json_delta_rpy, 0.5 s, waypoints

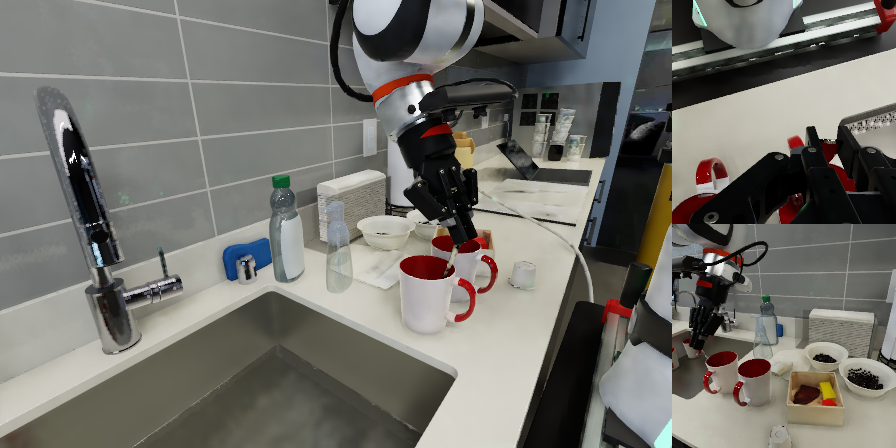R 254 28 346, -51 10 -85, 24 97 -3, 20. Camera 94 462 519, 64 -69 -33, -74 -67 -4

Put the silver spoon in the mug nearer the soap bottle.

{"arm": {"position": {"x": 1.8, "y": 9.9, "z": -7.2}, "rotation": {"roll": 1.3, "pitch": -1.5, "yaw": -0.5}, "grip": 0.00}}
